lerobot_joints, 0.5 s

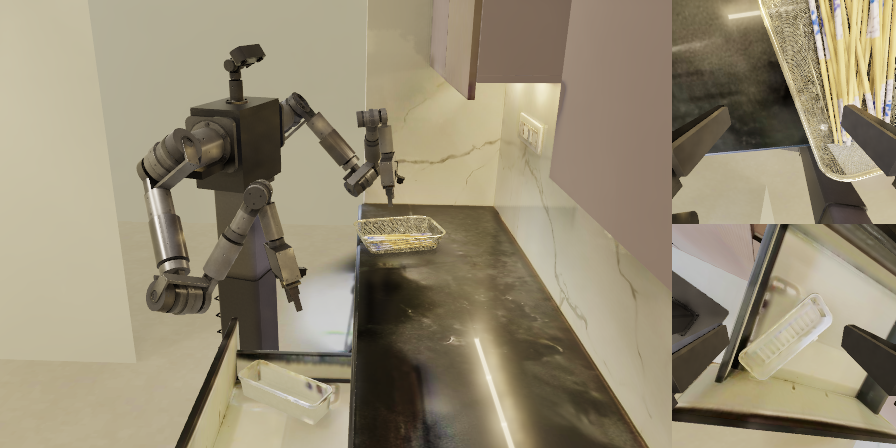R joints 128 -58 -90 -118 42 135 -21, 376 -432 277, 28 -3 -96, 61 -77 20, 80. L joints -131 -83 134 -122 -41 138 -79, 438 296 344, 11 3 -99, 18 -98 -1, 80. Camera 944 -1678 989, -32 88 -34, 94 34 0
{"right_j1.pos": 127.6, "right_j2.pos": -57.6, "right_j3.pos": -89.5, "right_j4.pos": -118.2, "right_j5.pos": 41.8, "right_j6.pos": 134.6, "right_j7.pos": -21.2, "right_grip.pos": 100, "left_j1.pos": -131.3, "left_j2.pos": -83.1, "left_j3.pos": 134.0, "left_j4.pos": -121.8, "left_j5.pos": -41.5, "left_j6.pos": 137.7, "left_j7.pos": -79.3, "left_grip.pos": 100}

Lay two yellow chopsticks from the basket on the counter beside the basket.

{"right_j1.pos": 127.6, "right_j2.pos": -57.6, "right_j3.pos": -89.5, "right_j4.pos": -118.2, "right_j5.pos": 41.8, "right_j6.pos": 134.6, "right_j7.pos": -21.2, "right_grip.pos": 99, "left_j1.pos": -134.4, "left_j2.pos": -93.7, "left_j3.pos": 149.1, "left_j4.pos": -118.0, "left_j5.pos": -36.2, "left_j6.pos": 138.4, "left_j7.pos": -107.0, "left_grip.pos": 100}
